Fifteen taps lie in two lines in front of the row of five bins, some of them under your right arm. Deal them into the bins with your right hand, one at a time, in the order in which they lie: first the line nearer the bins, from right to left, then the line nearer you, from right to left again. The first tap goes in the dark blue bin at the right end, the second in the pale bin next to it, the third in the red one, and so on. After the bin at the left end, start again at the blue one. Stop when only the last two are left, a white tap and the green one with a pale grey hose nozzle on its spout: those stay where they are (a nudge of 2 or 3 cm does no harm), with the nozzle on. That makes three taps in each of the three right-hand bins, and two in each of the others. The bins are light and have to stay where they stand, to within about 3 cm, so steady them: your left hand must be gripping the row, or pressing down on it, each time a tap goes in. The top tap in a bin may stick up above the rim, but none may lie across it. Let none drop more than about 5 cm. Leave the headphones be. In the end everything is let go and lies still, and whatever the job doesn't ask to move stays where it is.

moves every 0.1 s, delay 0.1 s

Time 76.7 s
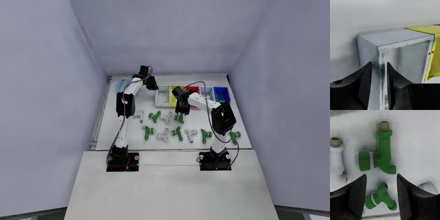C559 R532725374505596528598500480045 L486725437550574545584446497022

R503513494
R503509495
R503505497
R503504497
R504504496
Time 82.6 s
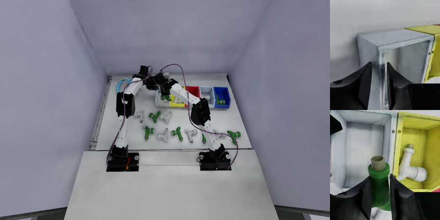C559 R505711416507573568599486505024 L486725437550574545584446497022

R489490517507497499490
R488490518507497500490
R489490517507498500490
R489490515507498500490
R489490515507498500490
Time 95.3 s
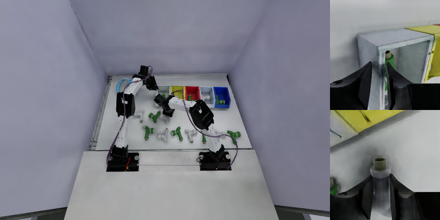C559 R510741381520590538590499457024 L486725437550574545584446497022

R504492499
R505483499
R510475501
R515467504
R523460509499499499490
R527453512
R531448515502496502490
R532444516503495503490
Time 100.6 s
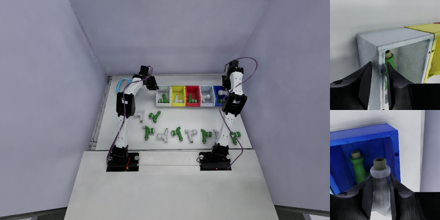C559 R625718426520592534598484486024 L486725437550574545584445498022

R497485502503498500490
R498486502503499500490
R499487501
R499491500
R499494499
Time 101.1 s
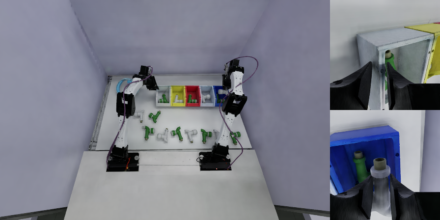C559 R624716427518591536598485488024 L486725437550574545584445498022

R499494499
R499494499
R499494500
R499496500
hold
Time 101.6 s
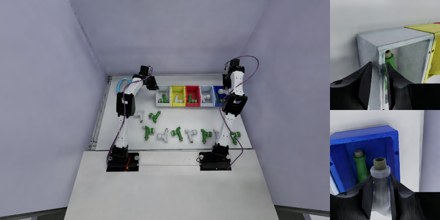C559 R624715427519591537598485487024 L486725437550574545584445498022

R500503500
R500503500
R500503500
R500503500
R500503500
R500503500
R500503500
R500503500
R500502500
R502504510504498500490
R505506519507497499490
R505514520508497499490
R505519518508497499490
R504527511505498499490
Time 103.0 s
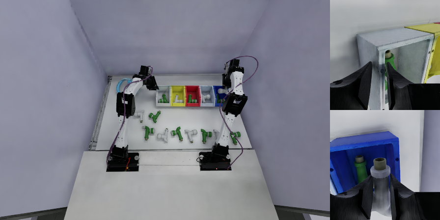C559 R624717429518590540598485488024 L486725437550574545584445498022

R504527509505499499490
R505519510506499498490
R505513509506499498490
R505506509506499498490
R504503507505499499490
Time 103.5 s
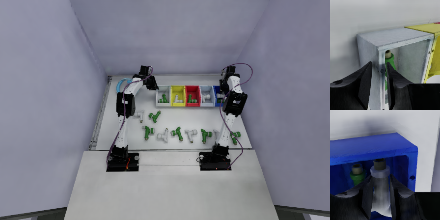C559 R624731428517591538598486489024 L486725437550574545584445498022

R504498506505499499514
R503497505504500499512
R503498504503500499510
R503498503
R503499501
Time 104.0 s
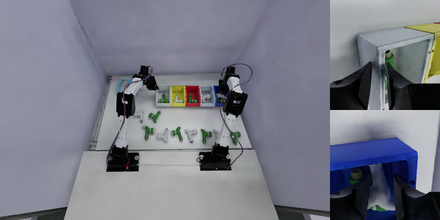C559 R624732430518590541598486489035 L486725437550574545584445498022

R503499501
R502489501
R502479501
R502465500
R502454501
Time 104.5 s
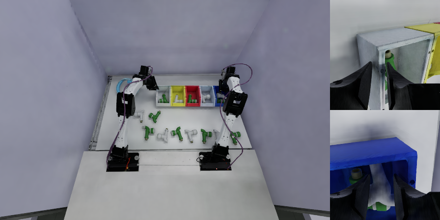C559 R624730430518589541598485489035 L486725437550574545584445498022

R496457498
R491469491
R481486483494500502500
R473490480494501503500
R463489481496502503500
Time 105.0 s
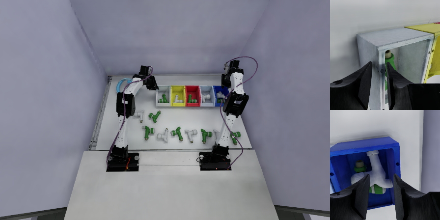C559 R624716430518588544598485489035 L486725437550574545584445498022

R455489480497503503500
R453491480497505503500
R455495481497506502500
R458500480497508502505
R460503480497508502505
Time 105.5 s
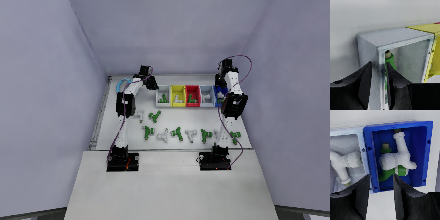C559 R607711424515589543599489490035 L486725437550574545584445498022

R460503481497509502508
R461500484499509501505
R461500484499509501506
R460502483499509501500
R461503483499509502500
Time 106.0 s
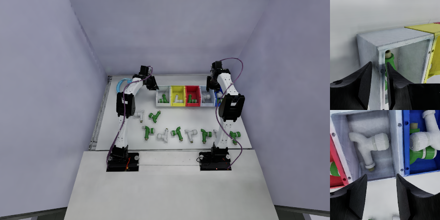C559 R590710417513591539599492486044 L486725437550574545584445498022

R461504483498510502500
R462505483498510502500
R461505483498510501500
R461507479497510501500
R462507479497510501500
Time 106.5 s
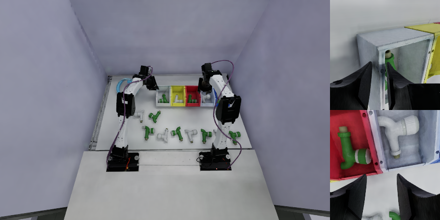C559 R573710411511591539598496481045 L486725437550574545584445498022

R463507478496511501500
R464508477496511501500
R464509477495511500500
R464510476495511500500
R464509476495510500500
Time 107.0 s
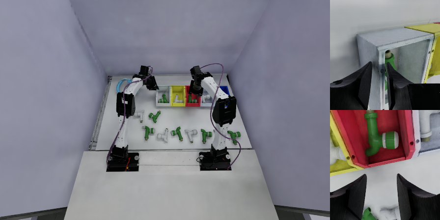C559 R555711405509592537597500475045 L486725437550574545584445498022

R465510477496511500500
R466511477495511499500
R466511477495511499500
R466513478495510498500
R465513480496510498500
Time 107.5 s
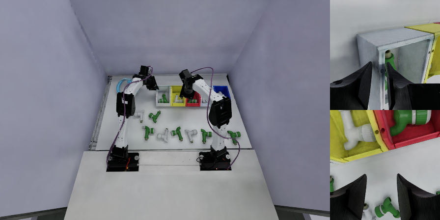C559 R539711397507593535595505469045 L486725437550574545584445498022

R464514482496510498500
R463516484496510498500
R464520484495510497500
R465522484495510497500
R465522483495510496500
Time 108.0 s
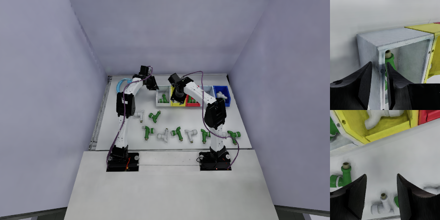C559 R522712390504594534593509464045 L486725437550574545584445498022

R465521483496510496500
R465521484496509496500
R466522483496509496500
R467523483496509495500
R467524483496508495500
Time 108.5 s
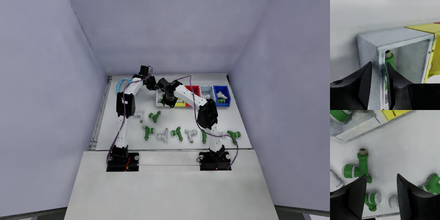C559 R505714384502595531590512459045 L486725437550574545584445498022

R467525482496508494500
R470526482496507494500
R482524486497507493500
R488525488497506492500
R492524490497506492500
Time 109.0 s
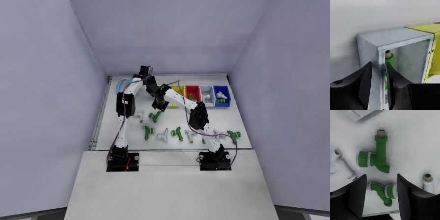C559 R490717378500595530588514455045 L486725437550574545584445498022

R490524492498505492500
R493525492498504491500
R497524492498503491500
R501524493498503491500
R504525495498503491500
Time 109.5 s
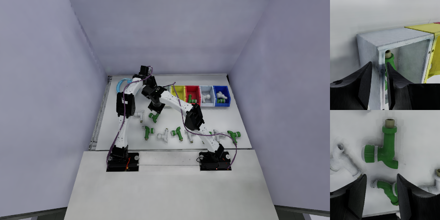C559 R483719376500596529587514453045 L486725437550574545584445498022

R504525497499503491500
R502527497499502491500
R502527496499502491500
R501526496499502492500
R503523497499502492500
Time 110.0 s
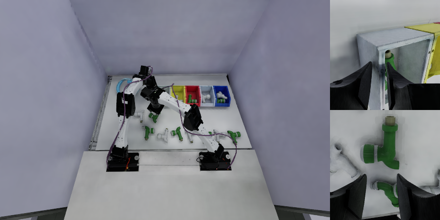C559 R482722375502596528587512452045 L486725437550574545584445498022

R504521498500502492500
R505520499500502493500
R506520499500502492500
R506520499500502492500
R506520498500502492500
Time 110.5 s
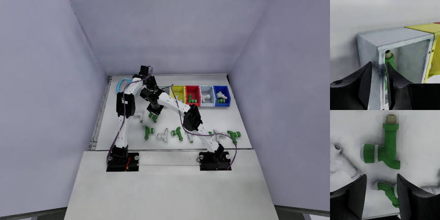C559 R481723375502596528587512452045 L486725437550574545584445498022

R506518498499502493500
R505511498499501495500
R504503500
R503497501
R501496501
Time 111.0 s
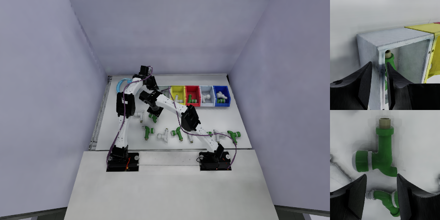C559 R482728374508596528587507451045 L486725437550574545584445498022

R501497500
R500497500
R500497500
R500497500
R500497500
R500497500
R500498500
R499498500
R499498499
R499498499
R500498500
R505499508499500499500
R510501515
R512505523500500498500
R517517530500501497500
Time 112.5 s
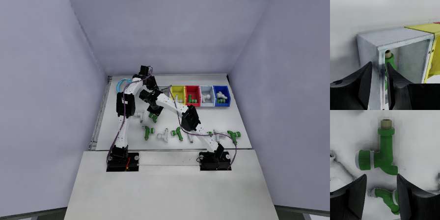C559 R483726376508595529586508450045 L486725437550574545584445498022

R514529523498500495500
R509537513496499494500
R503536505496498494500
R500533503497498495500
R499528502498498496500
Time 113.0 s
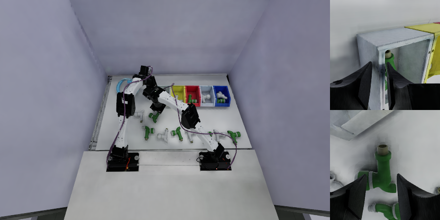C559 R488732382512596527585504448045 L486725437550574545584445498022

R499524502499498497500
R498524502499498498500
R498523503
R501525501499498497500
R503528499498498496500
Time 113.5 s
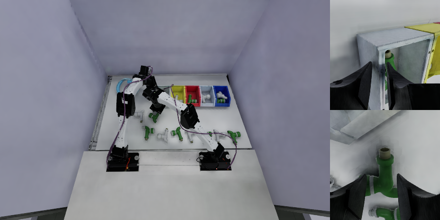C559 R487734383511596527585505448045 L486725437550574545584445498022

R504530497497498495500
R503525498498498496500
R502522499498498497500
R503522499498498496500
R503519499498498496500
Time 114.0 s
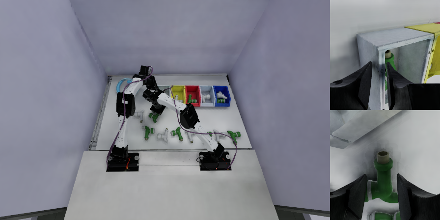C559 R487737383512596526585503448045 L486725437550574545584445498022

R503519499498498497500
R503519499498498497500
R503517499498498497500
R502514499499499497500
R501509499
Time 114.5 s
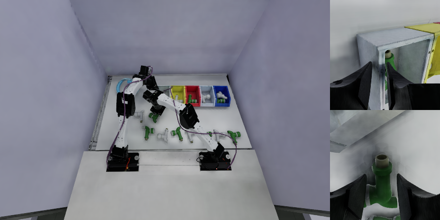C559 R488740382514596525586501449045 L486725437550574545584445498022

hold
hold
hold
R501500501500500500465
R501500501501500500465
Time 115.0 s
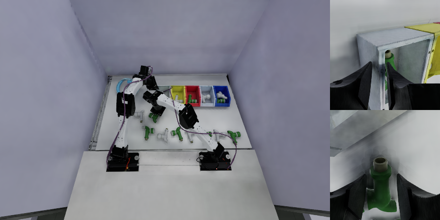C559 R488742382514596524586500449041 L486725437550574545584445498022

R500500501501500500474
R500500500500500500488
R501500501500501500488
R501500501500501500488
R501492501
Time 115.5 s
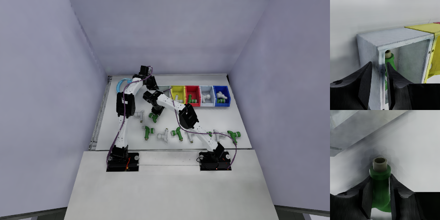C559 R488742382514596524586500449024 L486725437550574545584445498022

R501484500
R508477503501500500490
R514469506
R524464509501498500490
R534456514501497500490
R541450518503496501490
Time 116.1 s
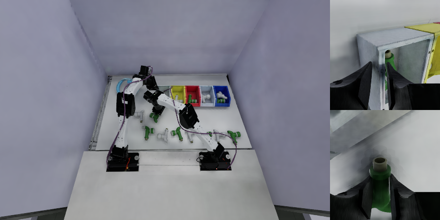C559 R491741383517596523587497450024 L486725437550574545584445498022

R541446522504495502490
R539447521506494503490
R535450522506492504490
R536456519506491503490
R536458520505491503490
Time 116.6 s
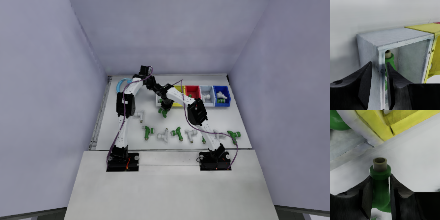C559 R508732389519595524589494454024 L486725437550574545584445498022

R537460521506491503490
R537459522506491503490
R538460521506491503490
R537460521507490503490
R537461521507490503490
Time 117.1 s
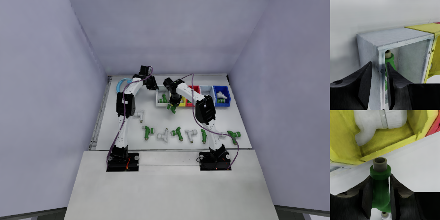C559 R524726395519595526592493461024 L486725437550574545584445498022

R537462520507490503490
R536463521507490503490
R537464520507489503490
R536465520506489503490
R536465520506489503490
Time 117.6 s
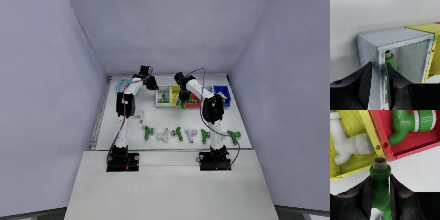C559 R541721402519594530594491468024 L486725437550574545584445498022

R534466520506489504490
R534466520507488504490
R533466519507488505490
R534466520508488505490
R534467520508488505490
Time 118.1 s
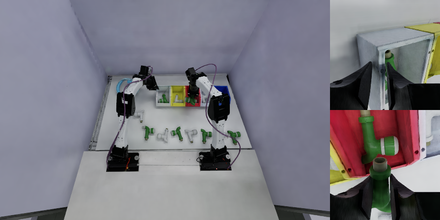C559 R558718409518593532597489477024 L486725437550574545584445498022

R534468521508489504490
R533469521508489504490
R533469523509489504490
R532469526510489504490
R531469528511489505490
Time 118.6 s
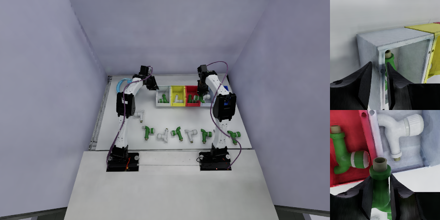C559 R575716413517593532598488484024 L486725437550574545584445498022

R520471526510491505490
R516478524509491505490
R511483522508492504490
R511489520507492504490
R511489520507494504490
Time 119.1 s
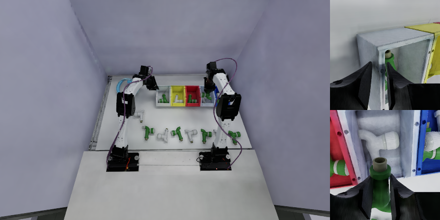C559 R586713417514592537599489490024 L486725437550574545584445498022

R510488520507495504490
R506487520508495504490
R503487520508495505490
R501487518508496505490
R502488518508496505490
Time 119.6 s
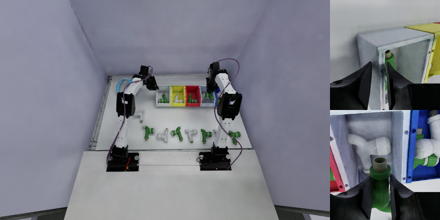C559 R591716419513592536599489493024 L486725437550574545584445498022

R503488518508497504490
R501488517508497504490
R499487515508497504490
R497486514507497504490
R496487513507497505490
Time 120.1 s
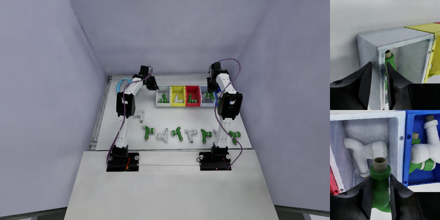C559 R593716421513592538599488494024 L486725437550574545584445498022

R496487511506498505490
R496487512506498505490
R497487510506498504490
R498488509505499503490
R498491507504499501490
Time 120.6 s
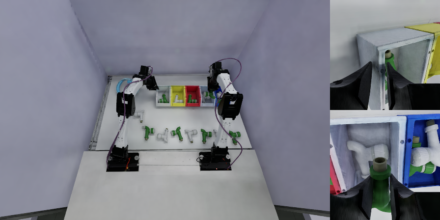C559 R593715422510591541600491495024 L486725437550574545584445498022

R498492504
R499495502
R499497500
R500498499
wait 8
R500501503506500504490
R501503507512501508490
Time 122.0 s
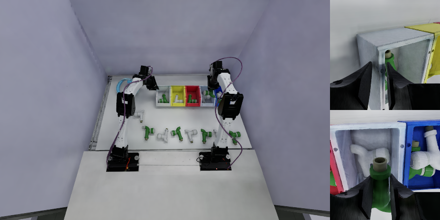C559 R593714424509590543600493496024 L486725437550574545584445498022

R502514504511501508490
R504521503509502506490
R504526505507502504490
R501532504504502503490
R500529503503502503490
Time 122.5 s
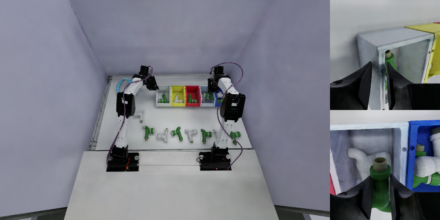C559 R593722423504587549600498495024 L486725437550574545584445498022

R500525503502502502490
R501522501501502502490
R501522498
R501520497498502502514
R500518496498502502512
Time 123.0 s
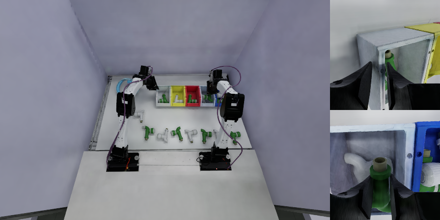C559 R593727424504585552600498495024 L486725437550574545584445498022

R500515497498502502510
R500515496497502502500
R500516494497502502500
R500516493496502502500
R500506494496502502500
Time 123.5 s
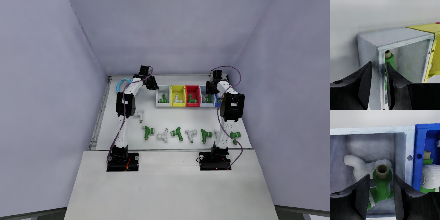C559 R593728424504585553600498495035 L486725437550574545584445498022

R500493495497502502500
R500477496497501502500
R500464497
R496459498
R491463495500500501500
